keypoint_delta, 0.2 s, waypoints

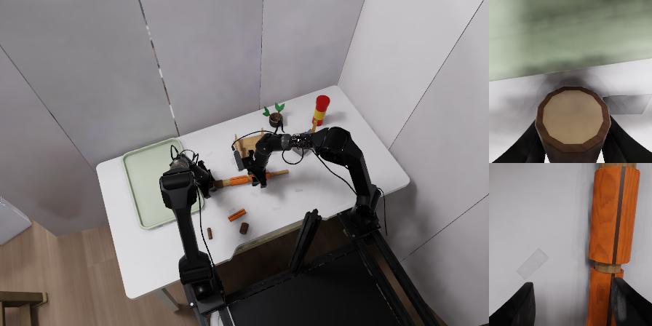R 24 1225 694, -22 97 -6, -30 0 96, 48. L -134 1273 690, 44 89 10, -21 0 98, 34. Camera 1292, 0 85 53, 100 1 0

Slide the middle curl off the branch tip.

R509503516497499495500500505 L500500500502500489498500511
